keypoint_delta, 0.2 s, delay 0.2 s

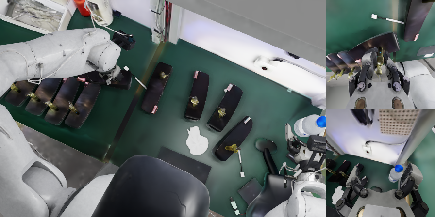R 429 957 104, 16 25 95, 99 1 -17, 120. L -167 1069 287, 2 100 -2, 82 -3 -57, 15. Camera 1227, 0 99 16, 100 0 0

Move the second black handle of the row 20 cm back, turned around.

L513499526492501517511500489
